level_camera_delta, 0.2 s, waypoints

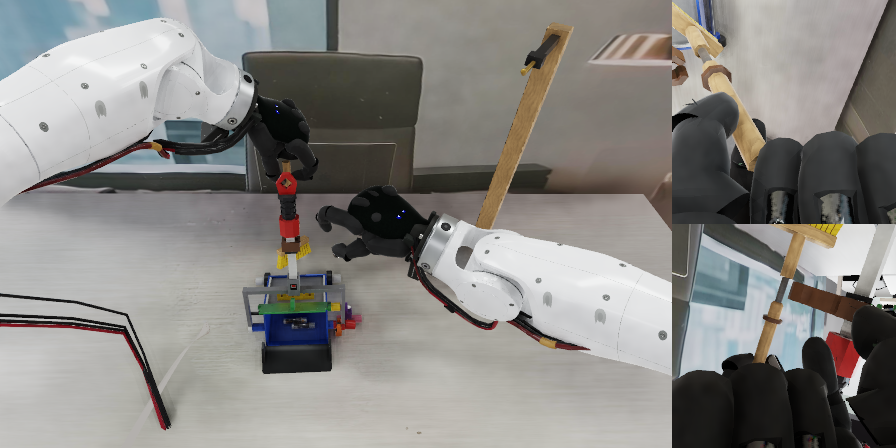R -6 463 410, -75 66 -2, 42 45 -79, 21, tips -16 -133 191, -7 -159 190, -19 -117 104, -8 -115 99, 5 -116 88. L -73 434 507, 3 96 -27, 69 18 70, 10, tips -10 147 195, -8 159 187, -13 122 113, 1 121 103, 13 122 90. Camera 695, 0 73 69, 100 0 0

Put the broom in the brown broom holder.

R500500500500500500503t500500500i500500500r500500500 L505501499499501501490t500500500i500500500
